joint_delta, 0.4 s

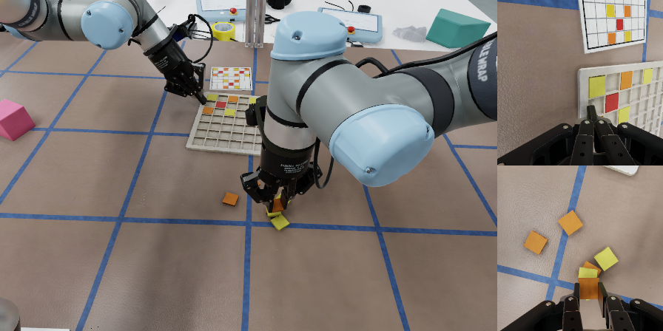R joints 117 -80 128 -140 -90 12, 330 -51 46, 0 0 -100, 27 -96 0, 25. L joints -87 -130 -89 -54 58 8, 670 129 20, -4 -54 -84, -7 -83 55, 0. Camera 14 7 500, 67 -1 -75, 3 -100 3

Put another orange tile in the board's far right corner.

R422631302570501509476 L500499500498502500501
